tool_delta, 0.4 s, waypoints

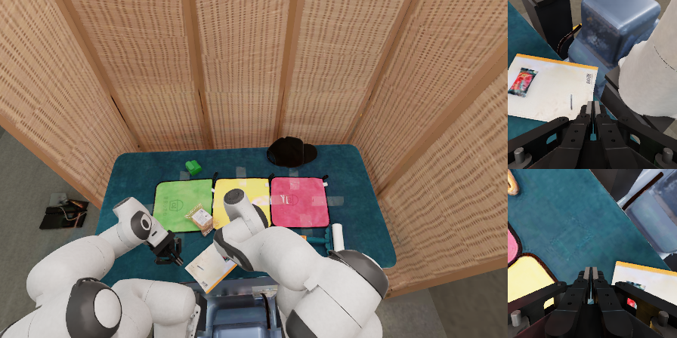R 0 1075 342, 16 98 -11, -58 0 -81, 1. L -282 1077 251, 48 78 -41, -60 -5 -80, 1. Camera 1208, 1 84 54, 100 -2 0

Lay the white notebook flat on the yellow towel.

R475523538496504514499 L486516545494513512499
